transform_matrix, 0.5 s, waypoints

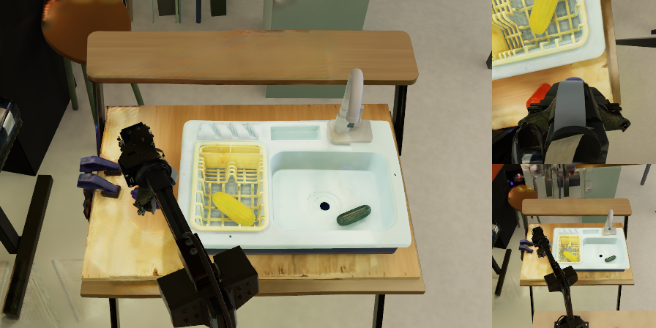R 329 142 100, 1 -6 -100, -98 21 -2, 32. Camera -174 8 939, 56 -2 -83, 1 -100 2
matrix: -0.206 -0.978 0.006 0.329 -0.977 0.206 -0.060 0.142 0.057 -0.019 -0.998 0.100; gripper: 0.032

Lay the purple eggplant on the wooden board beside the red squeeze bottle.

matrix: -0.117 -0.993 0.002 0.326 -0.991 0.116 -0.067 0.172 0.067 -0.010 -0.998 0.014; gripper: 0.000
